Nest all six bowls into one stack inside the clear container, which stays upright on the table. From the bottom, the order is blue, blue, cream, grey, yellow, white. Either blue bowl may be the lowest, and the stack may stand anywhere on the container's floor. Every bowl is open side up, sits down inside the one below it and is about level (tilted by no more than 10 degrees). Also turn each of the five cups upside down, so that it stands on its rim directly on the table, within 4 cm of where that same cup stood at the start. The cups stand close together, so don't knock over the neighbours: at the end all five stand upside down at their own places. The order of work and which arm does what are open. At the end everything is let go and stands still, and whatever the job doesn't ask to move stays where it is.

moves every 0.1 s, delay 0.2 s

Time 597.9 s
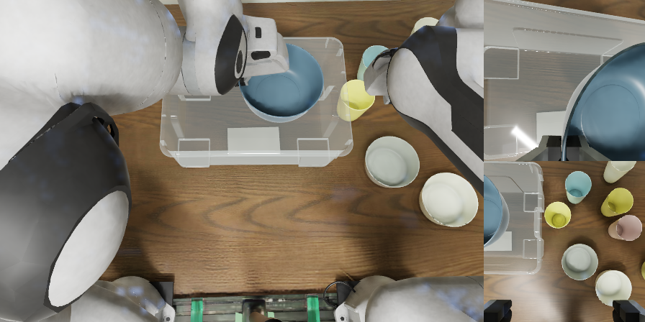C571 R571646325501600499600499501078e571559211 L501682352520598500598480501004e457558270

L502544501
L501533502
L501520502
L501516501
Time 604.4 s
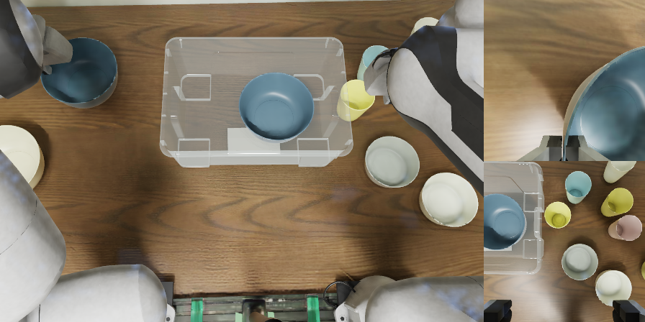C571 R571646325501600499600499501078e571559211 L392700372520598501598480502003e429573296

L538447493
L546454491
L556470489
L560478489
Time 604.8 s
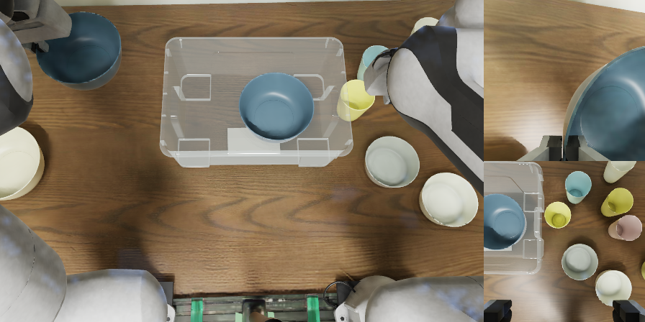C571 R571646325501600499600499501078e571559211 L403677371520598501598480502003e435562281

L563488488
L562492488
L563497488
L564499489
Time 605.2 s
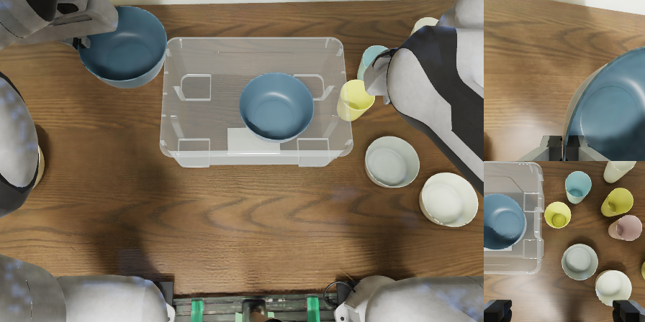C571 R571646325501600499600499501078e571559211 L428669366520598500598480502003e441556268

L564499489
L564500489500500500497
L563499489
L564500489
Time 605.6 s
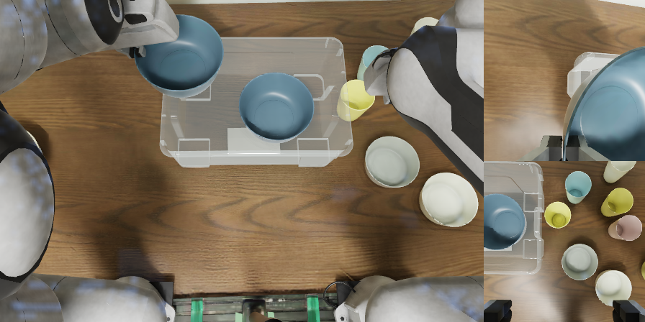C571 R571646325501600499600499501078e571559211 L452669361519598500598481502003e445554262

L564501489
L564502489
L556504492
L549505494
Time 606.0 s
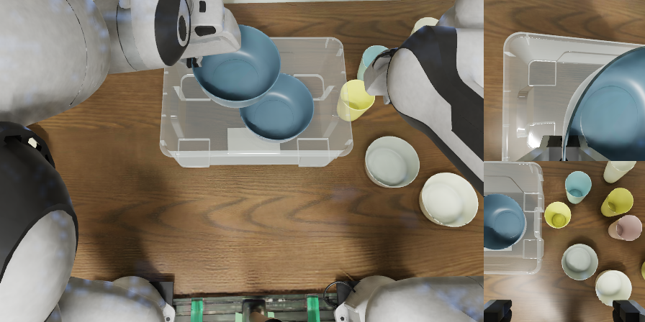C571 R571646325501600499600499501078e571559211 L482669355519598500598481501003e449554260

L533507497
L523508498
L509505500
L503501502
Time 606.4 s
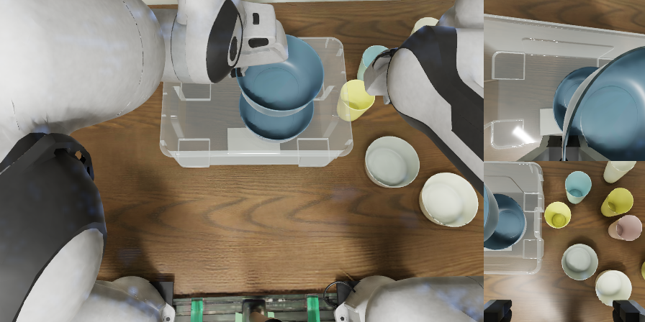C571 R571646325501600499600499501078e571559211 L500671352519598500598481501003e453555262

L500498502
L500498501
hold
hold
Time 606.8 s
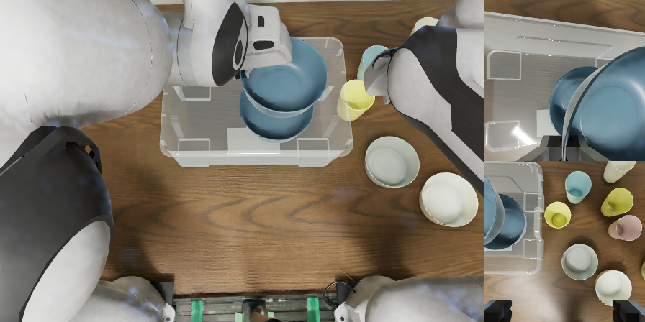C571 R571646325501600499600499501078e571559211 L502672352519598500598481502003e454555264

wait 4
L500509500500501500497
L500517500
L500533501
L500541502
L500546501
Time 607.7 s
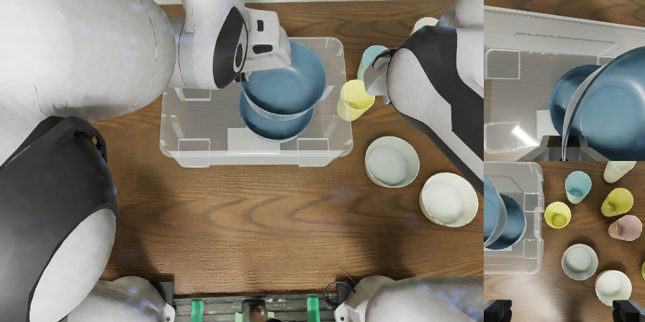C571 R571646325501600499600499501078e571559211 L502677352519598499598481501003e455556267

L500545501
L501535502
L501527502501500499497
L501517502
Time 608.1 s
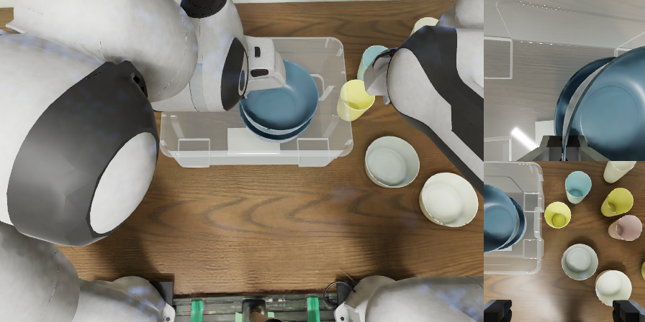C571 R571646325501600499600499501078e571559211 L501693352519598499598481501003e459561278

L500514500
L500508501
L501503501
hold
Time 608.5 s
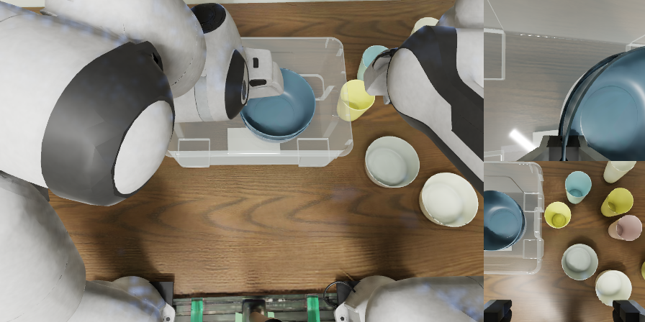C571 R571646325501600499600499501078e571559211 L501702352520598500598480501003e461565285

hold
hold
hold
L500500500500500500527
L500499500500500500527
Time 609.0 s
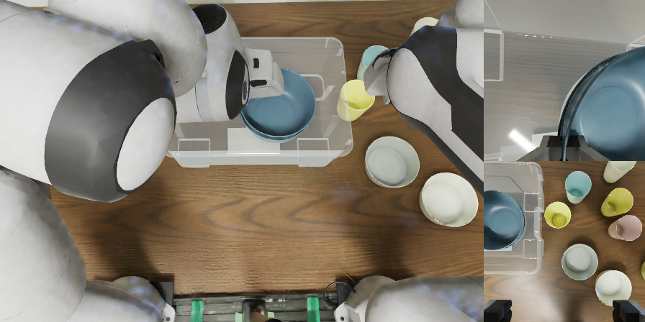C571 R571646325501600499600499501078e571559211 L502702352520598500598480501003e461566286

L497488500500500500523
L495478500
L488465498
L483461496
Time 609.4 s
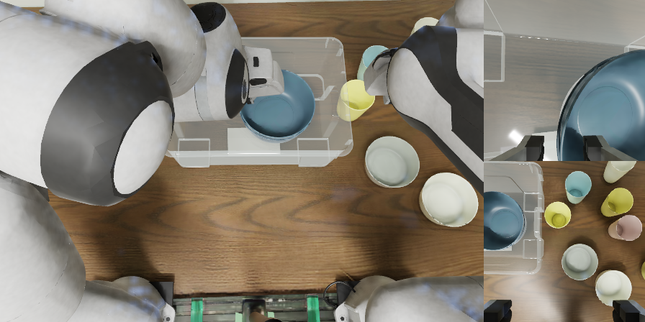C571 R571646325501600499600499501078e571559211 L501700353521598500598479501031e460564283

L463467491
L447474488
L434485485
L435489485
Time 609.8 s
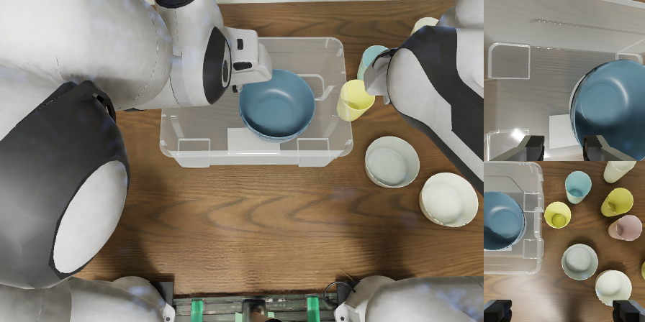C571 R571646325501600499600499501078e571559211 L494686351521598500598479501031e455558271

L436495485
L434497485
L433499485
L433499485
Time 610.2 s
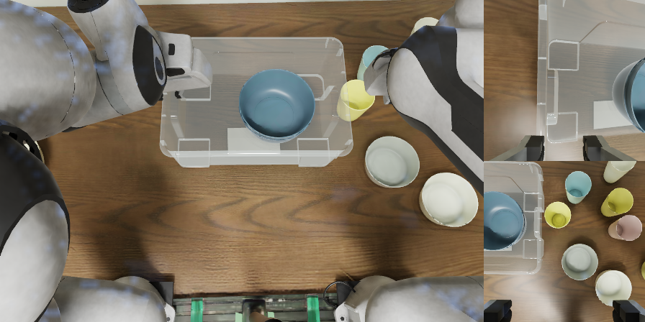C571 R571646325501600499600499501078e571559211 L463681345520598500598480501031e447553258

L434500486
L434500486
L434500486
L433499486
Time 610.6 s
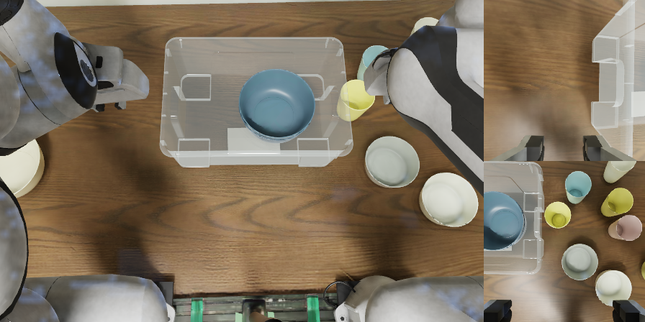C571 R571646325501600499600499501078e571559211 L435681339520598501598480501031e442553253

L433500487
L433501487
L433502487
L433501487
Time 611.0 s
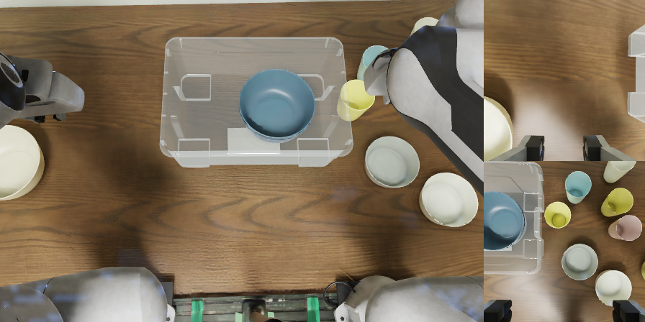C571 R571646325501600499600499501078e571559211 L407681333520598501598480501031e437553254

L433504487
L433507487499500500500
L435514488
L436518488
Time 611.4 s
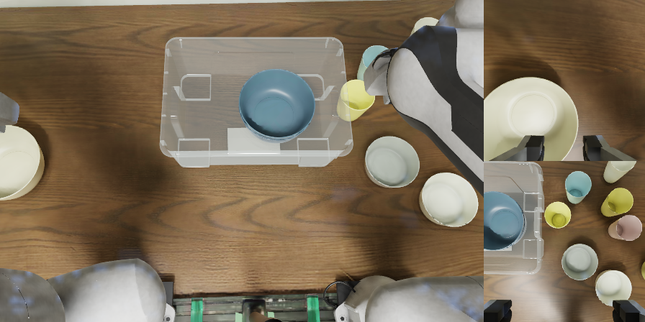C571 R571646325501600499600499501078e571559211 L379682327520598501598480501031e430555261

L449527491
L461532494
L481529499
L491523501
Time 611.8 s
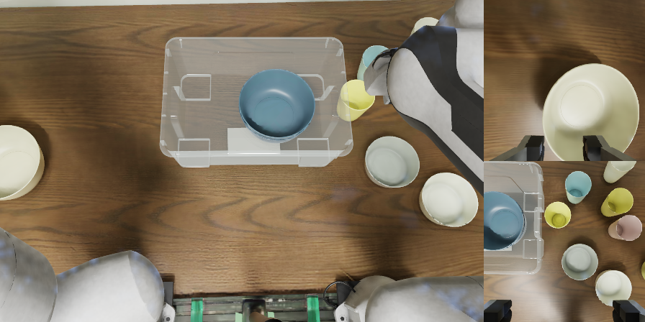C571 R571646325501600499600499501078e571559211 L355690321520598500598480502031e421562274

L499510501
L499503500
hold
hold
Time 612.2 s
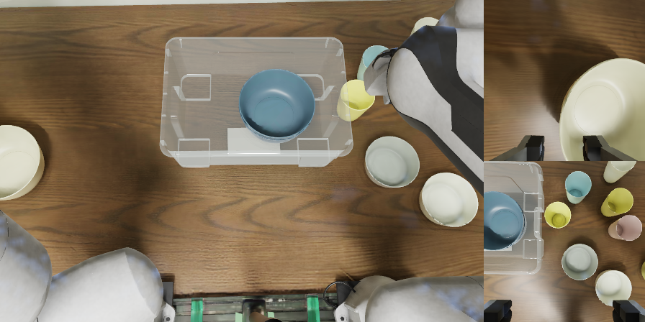C571 R571646325501600499600499501078e571559211 L352698321520598500598480501031e416567281

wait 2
L500508500
L501515499499499500500
L503524499
L503526500
L503521500
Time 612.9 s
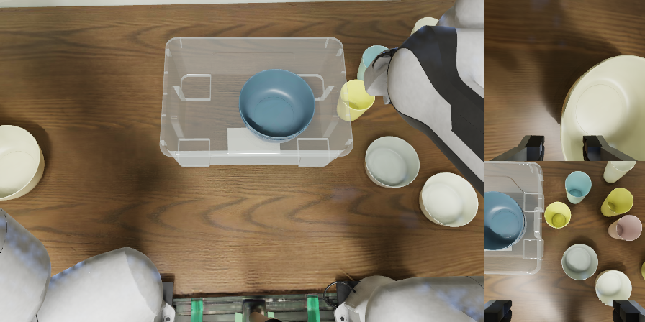C571 R571646325501600499600499501078e571559211 L352702321521598499598479502031e415568282

L501516500
L500507501
L500502501
hold
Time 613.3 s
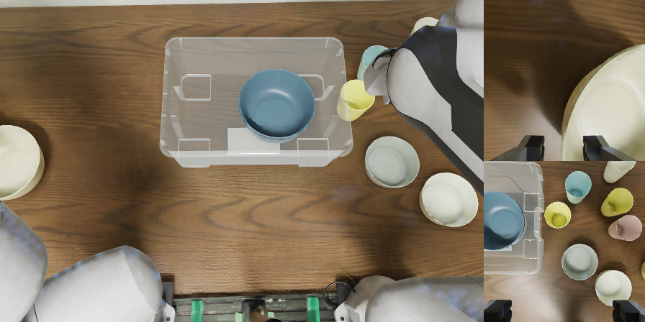C571 R571646325501600499600499501078e571559211 L353710321520598499598480502031e413572286

hold
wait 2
R500500500500500500460 L500500500501500500469
R500500500500500500460 L500500500500500500469
R500500500500500500469 L500500500500500500485
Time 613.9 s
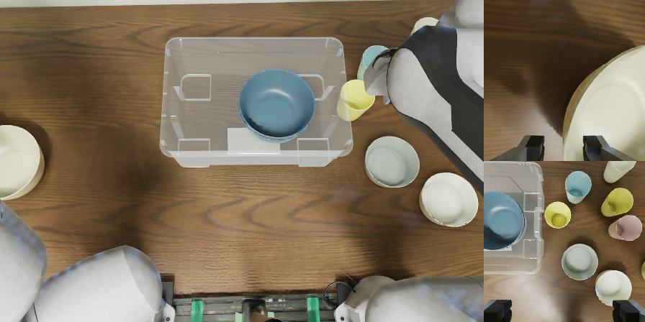C571 R571646325501600499600499501070e571559211 L353710321520598500598480502023e413572287

R500500500500500500490
R500500500500500500509
hold
hold
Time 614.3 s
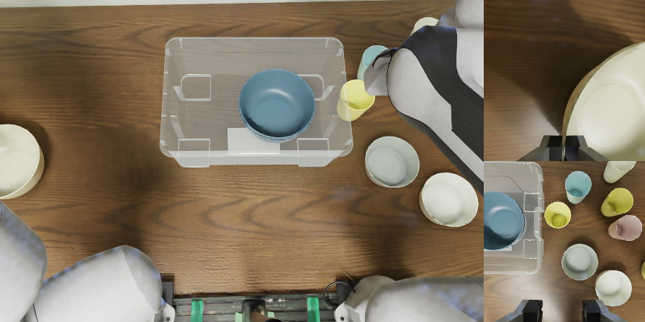C571 R571646325501600499600499501030e571559211 L353710321520598500598480502003e413572286

hold
R502506501500496501500 L500490500
R503512503500491501500 L500480500
R507525506500484503500 L502459500
R508532509500479504500 L504448499
R512542511499474505500 L517439501
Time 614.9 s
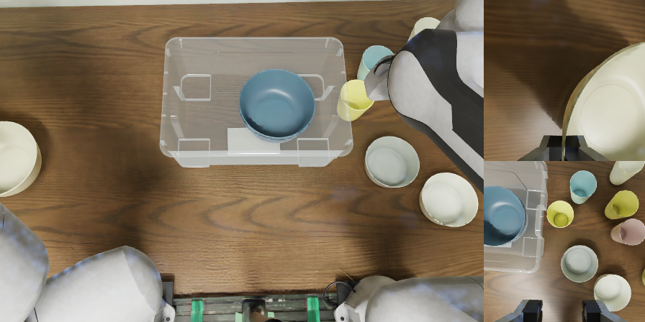C571 R572649326500600499599501511031e572558214 L353704321520598500598480502003e415569283

R513546512498469505500 L527438504
R514550513497467506500 L544448508
R515549514497467506500 L553457510
R515548514496467505500 L562474511
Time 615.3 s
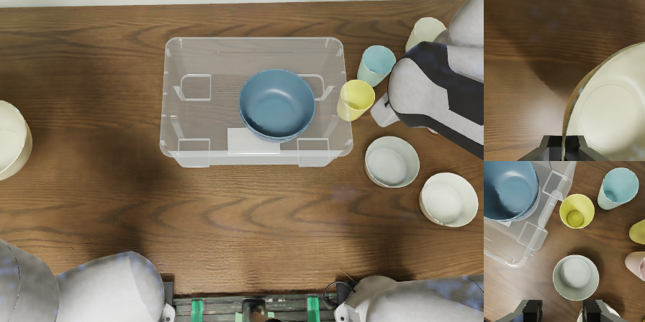C571 R575664329495600496589507545031e576554227 L359683322521598500598479502003e424559268

R514549513496466504500 L565481513
R513547513495468504500 L567491513
R513545513495470503500 L567495514
R511535511496476502500 L567499515
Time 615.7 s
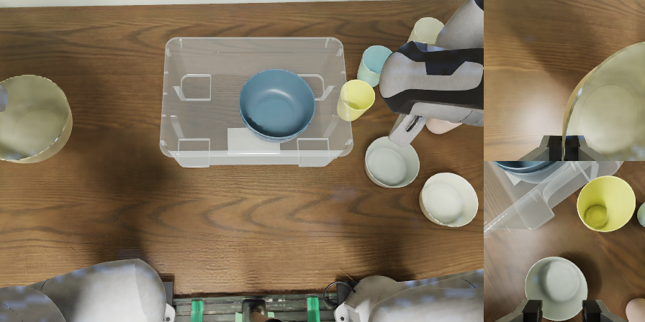C571 R582687334493599485550517585031e575554257 L387669328521598500598479502003e435553249

R508528509497482502500 L567500515
R505517505498488501500 L568500515
R504511504499493501500 L568500515
R502505502500497500500 L568499516
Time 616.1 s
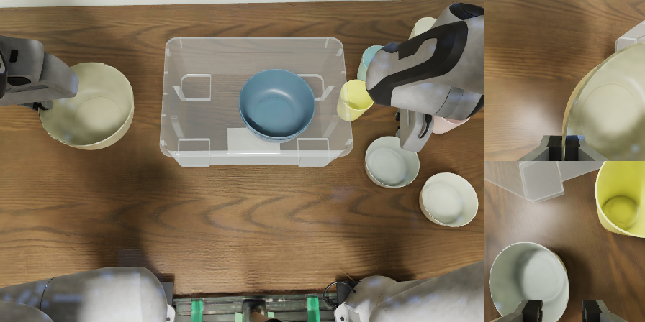C571 R586700337496597477521523595031e570559276 L412668333520598499598480502003e440552242

L567499516
L567500515501500500498
L568501516
L568501517
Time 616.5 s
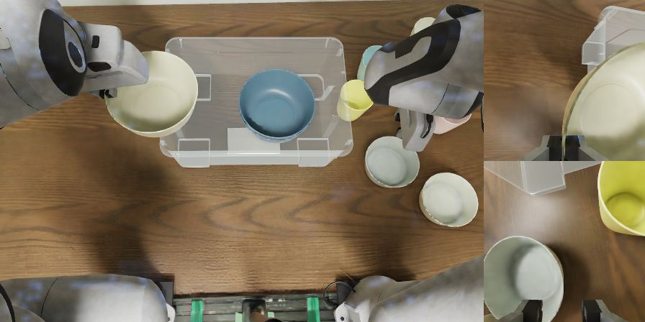C571 R587703338497597476515524596031e570561280 L444668340520598500598480502003e444552242

L567501518
L567501517
L568503517
L561504515
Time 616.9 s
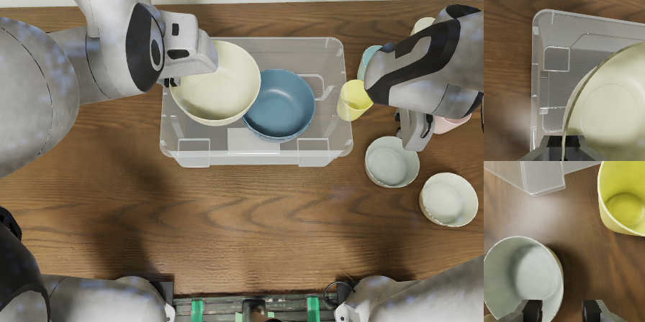C571 R587703338497597476515524596031e570561280 L473668346519598500598481501003e447552249

L553505515
L535507511
L524508508
L508506503
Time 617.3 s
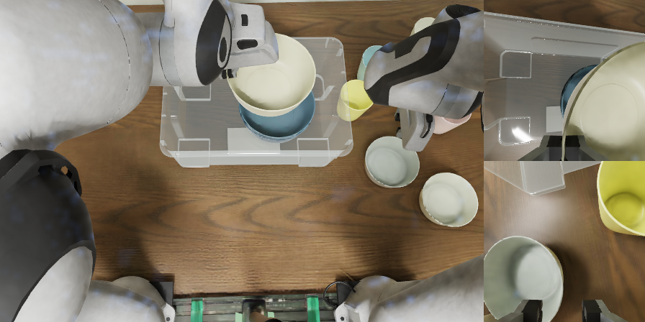C571 R587703338497597476515524596031e570561280 L497670351520598500598480501003e452554260

L502502502
hold
hold
hold
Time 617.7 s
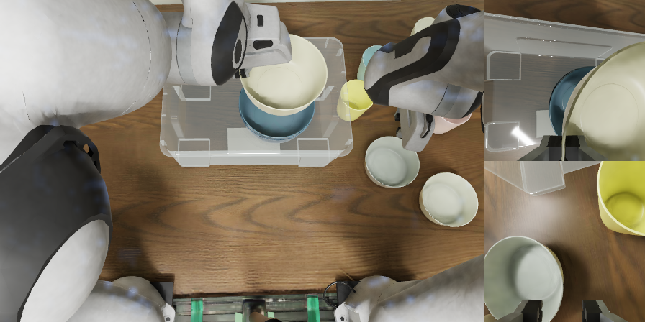C571 R587703338497597476515524596031e570561280 L501672352520598500598480502003e454555264

hold
R499508498 L499510501
R499515496 L500521500
R498524494 L500540500500501500498
R498525493 L501550500
R498521494 L501546500
R499516496 L501538500
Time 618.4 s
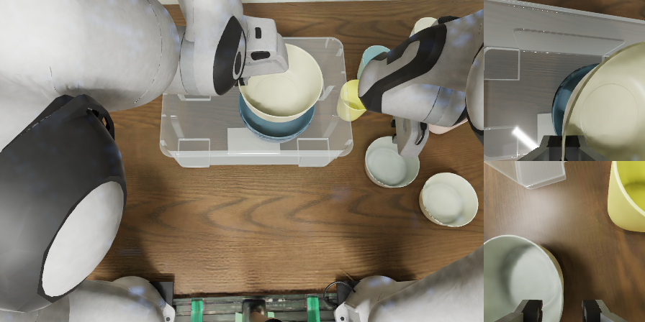C571 R587710336498597476515524596031e569564285 L501683352519598500598481501003e455558271

R499507499 L501523500
L501517501
L501508501
L501503501
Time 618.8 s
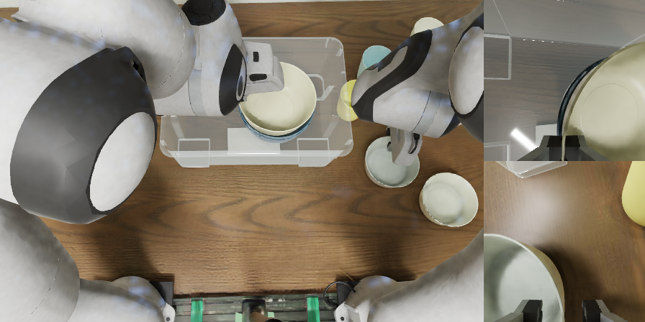C571 R586716335498597476515524596031e568567290 L501697352519598500598481501003e458563282

hold
hold
hold
hold
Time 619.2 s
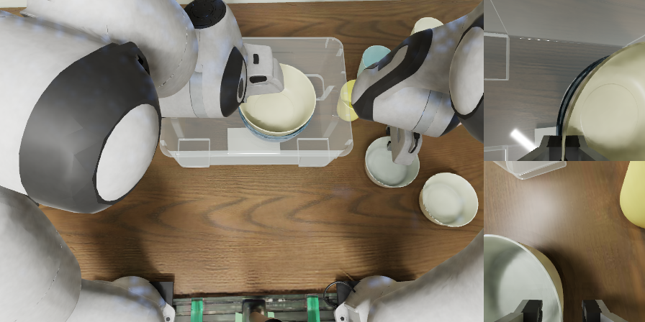C571 R586715335497597476515524596031e569567290 L501699352520598500598480501003e458564283

R500500500500500500470 L500500500500500499528
R500500500500500500470 L500500500500500499528
R501500500500500500486 L500500500500500500523
hold
hold
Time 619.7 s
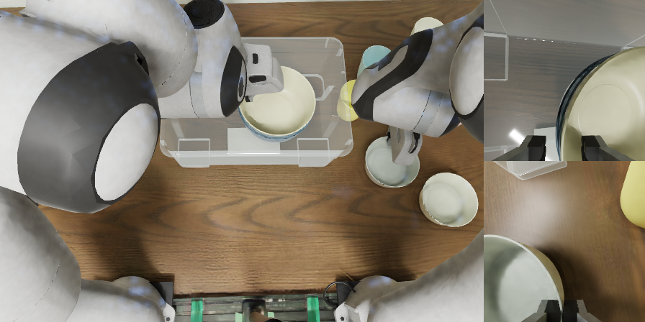C571 R586715335497597476515524596002e569567290 L501698352520598500598480501030e458564283

hold
hold
hold
hold
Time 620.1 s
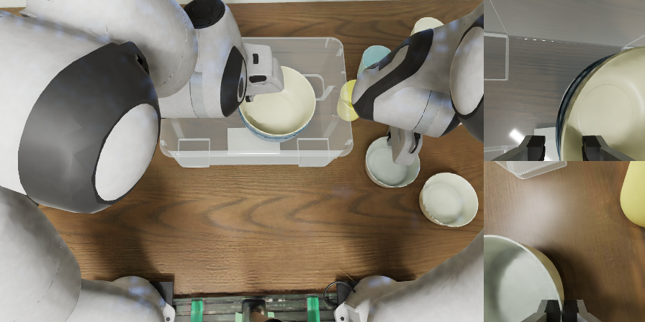C571 R586715335497597476515524596002e569566289 L501698352520598500598480501029e458564283

R499490500
R499480500500499500498
R499460499500498500498 L498489500
R499450498500497500498 L496478500
R492438501500493500498 L495458499499499499500
R484434504500489499498 L495448498498498498500
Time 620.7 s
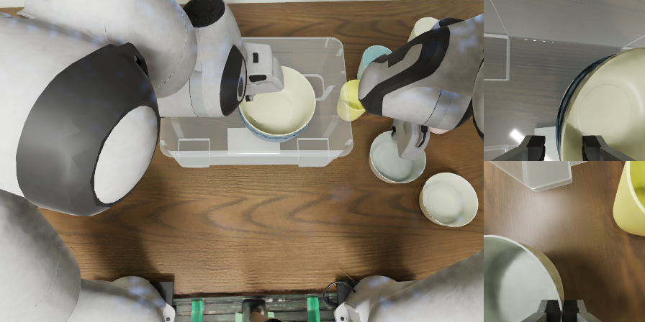C571 R586705335497597477512523596002e570561280 L501696352520598500598480501029e458563281

R465438511499480499498 L486448496490493491500
R451444515499472499498 L477454493484488486500
R438461519499467499498 L466467494479484481500
R435471519500464499498 L463474494478482480500
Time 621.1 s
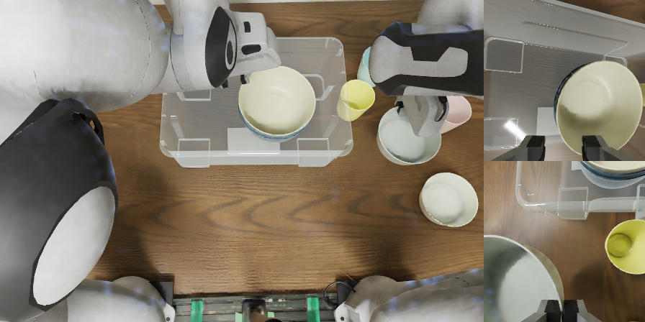C571 R576678338502597477488523597002e573554258 L497676351528596493596473512029e453556267

R436483516500464499498 L464483492477482478500
R437488516500464499498 L463486493478482479500
R439494514500464499498 L464488494477482479500
R439498513500464500498 L465489495477481479500
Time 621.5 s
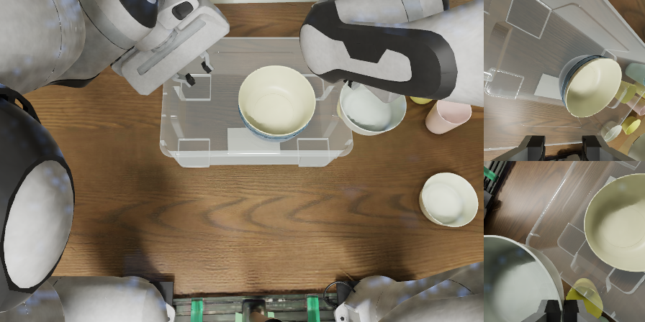C571 R548667345514597482440523577002e568553256 L481666348557578475577458548029e446555264

R442503511500463500498 L464489496478481479500
R444506510500463500498 L463489495478481480500
R455516508501468499498 L463488495477481479500
R463523506501473499498 L462488497478481479500
